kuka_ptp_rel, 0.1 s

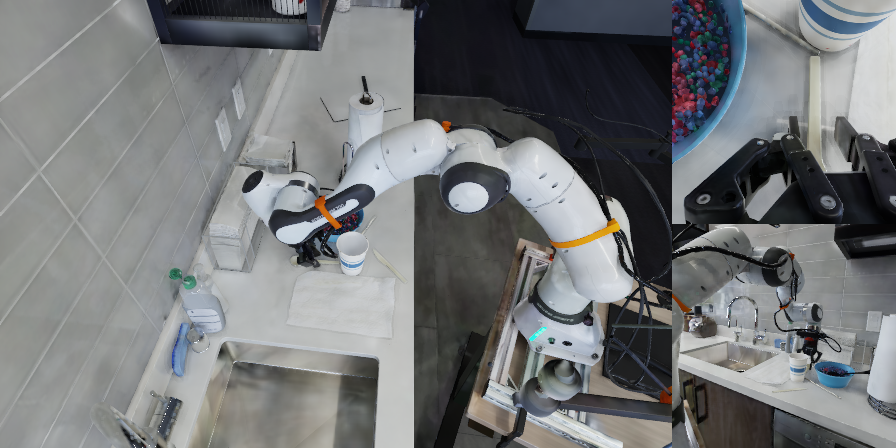R joints 7 50 9 -74 -13 102 -10, 622 121 192, -36 -20 -91, -48 88 0, 36. Camera 245 708 1157, 31 -58 -76, -88 -47 0

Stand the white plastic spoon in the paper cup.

PTP_REL {A1 0.12, A2 0.10, A3 -0.07, A4 -0.10, A5 -0.21, A6 0.20, A7 0.19}
GRIP(35.9)
